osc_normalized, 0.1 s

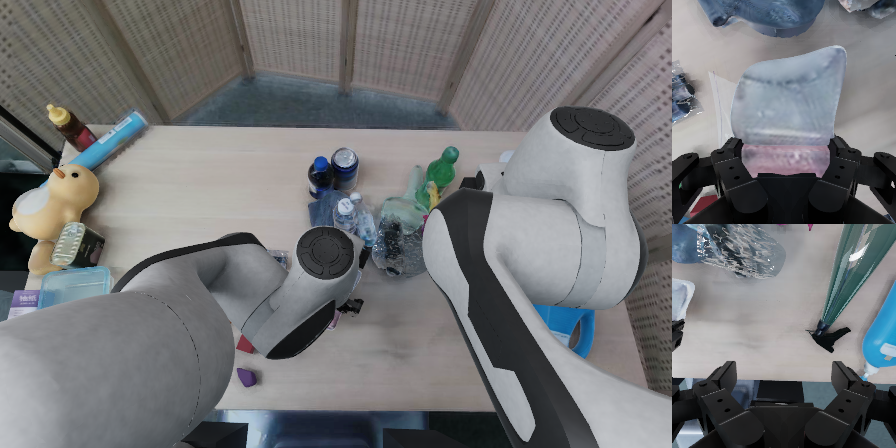R 346 -247 246, -18 0 -98, 5 -100 -1, 85. L 333 -16 77, 1 1 -100, -39 -92 -1, 68. Camera 192 -26 854, 36 -1 -93, 3 -100 2

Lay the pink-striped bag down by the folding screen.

[0.000, 0.000, 0.000, 0.000, 0.000, 0.000, -1.00, 0.000, 0.000, 0.000, 0.000, 0.000, 0.000, 0.35]
